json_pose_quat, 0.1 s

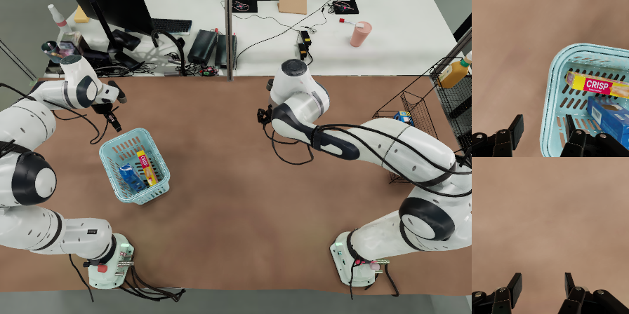R 405 -162 359, 6 5 -100, -25 -97 -7, 56. L 493 510 248, -11 -5 -99, -77 -62 11, 56. Camera -157 -12 1258, 44 -1 -90, -1 -100 0
{"right": {"position": [0.405, -0.162, 0.359], "rotation": [0.029, -0.991, 0.125, -0.028], "gripper": 0.056}, "left": {"position": [0.493, 0.510, 0.248], "rotation": [0.046, 0.900, -0.431, -0.037], "gripper": 0.056}}

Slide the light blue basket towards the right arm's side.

{"right": {"position": [0.392, -0.130, 0.349], "rotation": [0.041, -0.989, 0.142, -0.025]}, "left": {"position": [0.488, 0.508, 0.228], "rotation": [0.055, 0.880, -0.471, -0.031]}}
